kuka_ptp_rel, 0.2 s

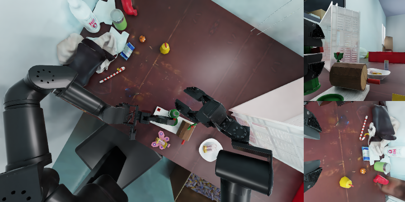R joints -82 -16 71 -78 -35 40 61, 496 137 223, -13 70 -70, 98 20 1, 42. L joints -71 64 -126 -126 -30 26 39, 395 56 127, 66 -75 1, 1 -1 -100, 14. Camera 406 224 778, -4 -4 -100, 77 -63 0

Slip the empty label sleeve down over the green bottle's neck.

R: GRIP(40.7)
L: PTP_REL {A1 7.55, A2 -4.79, A3 2.59, A4 -1.42, A5 -3.15, A6 8.33, A7 -1.82}
L: GRIP(2.6)
